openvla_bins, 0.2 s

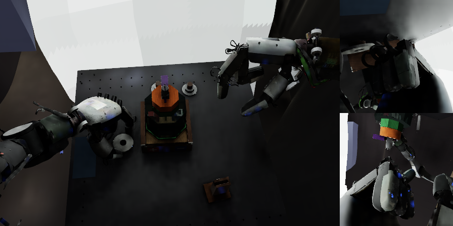R 120 -23 555, -60 71 -37, 79 59 -14, 34, tips 40 101 67, 43 41 73, 23 74 2, 36 73 -13, 47 71 -29. L -119 72 736, 71 57 42, 31 -78 55, 47, tips 33 -108 79, 31 -33 81, 25 -73 17, 41 -70 5, 56 -67 -8. Camera 690, 0 -50 -86

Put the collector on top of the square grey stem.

128 128 128 128 128 128 107 128 128 128 128 128 128 128 128 128 128 128 128 128 128 128 120 115 105 128 133 134 0 128 128 128 128 128 128 128 128 128 128 128 128 128 128 128
